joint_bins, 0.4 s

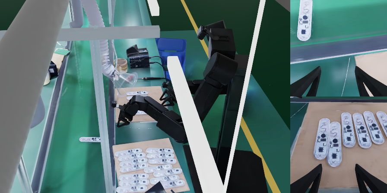R joints 23 1 22 -117 9 -9 43, 288 -87 43, 77 14 -62, 19 -98 2, 59. L joints 24 -11 -37 86 18 40 -65, 505 128 37, 57 2 -82, 7 -100 2, 61. Camera 163 1561 1213, 11 -82 -56, -99 -14 0

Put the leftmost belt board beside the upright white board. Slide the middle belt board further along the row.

124 130 132 133 126 123 126 154 143 119 140 100 150 103 142 154
